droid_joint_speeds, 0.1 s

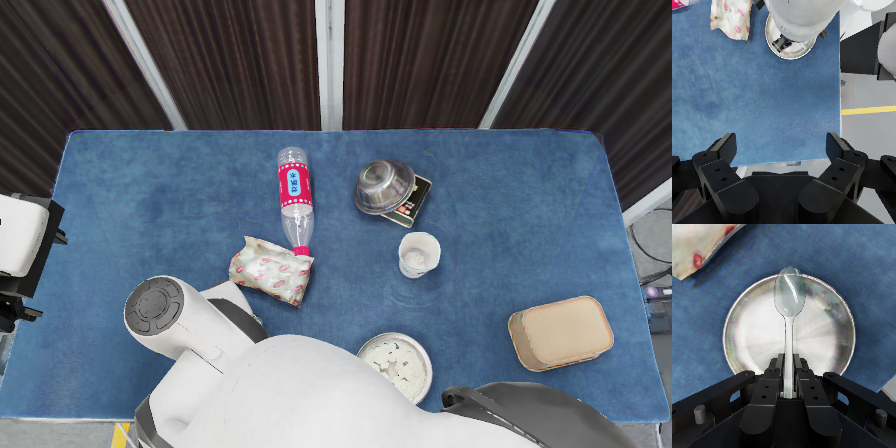R joints 45 25 12 -127 -8 152 67, 294 219 37, -1 2 -100, -75 -66 0, 8. L joints 7 -41 10 -149 8 111 58, 325 366 330, 2 3 -100, -100 2 -2, 85. Camera 207 -3 886, 37 4 -93, 11 -99 0

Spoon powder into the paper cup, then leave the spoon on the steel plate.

[-0.01, 0.02, 0.02, 0.03, 0.01, -0.03, -0.01, 0.71, 0.00, 0.00, 0.00, 0.00, 0.00, 0.00, 0.00, 0.00]
